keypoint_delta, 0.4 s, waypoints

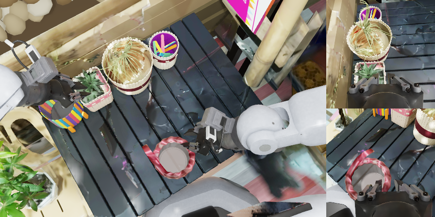R 62 895 164, -48 87 10, 31 6 95, 29. L -214 837 291, 39 88 28, 51 5 -86, 20. Camera 1036, 0 96 28, 100 0 0

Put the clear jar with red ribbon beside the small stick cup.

R482541505499500495502500503 L500500500503500496498500504
